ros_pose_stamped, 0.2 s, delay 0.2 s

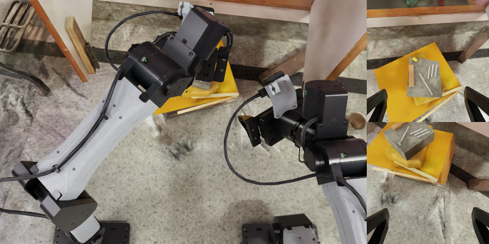R 269 -166 251, 62 40 -67, 53 -85 -1, 97. L 367 -18 325, 68 -18 -71, -22 -97 3, 98. Camera -5 2 872, 36 1 -93, 1 -100 -1
right_pose: {position: {x: 0.2694, y: -0.1659, z: 0.2512}, orientation: {x: -0.880, y: -0.250, z: -0.387, w: 0.116}}
right_gripper: {position: 0.0969}
left_pose: {position: {x: 0.3671, y: -0.0183, z: 0.3254}, orientation: {x: 0.920, y: -0.098, z: 0.376, w: 0.058}}
left_gripper: {position: 0.0977}

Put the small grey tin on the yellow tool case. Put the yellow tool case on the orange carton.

right_pose: {position: {x: 0.2694, y: -0.1659, z: 0.2512}, orientation: {x: -0.880, y: -0.249, z: -0.387, w: 0.116}}
right_gripper: {position: 0.0982}
left_pose: {position: {x: 0.3635, y: -0.0168, z: 0.2966}, orientation: {x: 0.937, y: -0.111, z: 0.330, w: 0.031}}
left_gripper: {position: 0.0982}
